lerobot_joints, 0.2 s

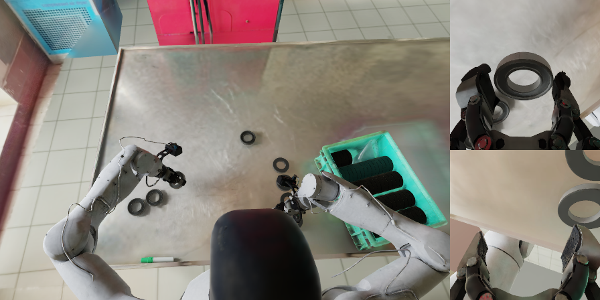R joints 18 -23 -18 -117 40 44 60, 311 -185 84, -10 38 -92, -7 -93 -37, 101. L joints -6 -41 8 -76 -18 -12 -66, 492 225 74, 5 -39 -92, -56 -77 30, 75. Camera 72 38 1096, 47 -2 -88, -6 -100 -1
{"right_j1.pos": 18.2, "right_j2.pos": -22.9, "right_j3.pos": -18.5, "right_j4.pos": -117.3, "right_j5.pos": 39.8, "right_j6.pos": 44.4, "right_j7.pos": 60.3, "right_grip.pos": 84, "left_j1.pos": -5.7, "left_j2.pos": -41.5, "left_j3.pos": 8.2, "left_j4.pos": -76.4, "left_j5.pos": -17.8, "left_j6.pos": -12.5, "left_j7.pos": -65.8, "left_grip.pos": 62}

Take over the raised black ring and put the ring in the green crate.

{"right_j1.pos": 14.3, "right_j2.pos": -22.4, "right_j3.pos": -13.9, "right_j4.pos": -114.7, "right_j5.pos": 52.8, "right_j6.pos": 44.2, "right_j7.pos": 54.5, "right_grip.pos": 84, "left_j1.pos": -3.3, "left_j2.pos": -38.3, "left_j3.pos": 5.2, "left_j4.pos": -82.3, "left_j5.pos": -22.6, "left_j6.pos": -14.9, "left_j7.pos": -59.8, "left_grip.pos": 50}
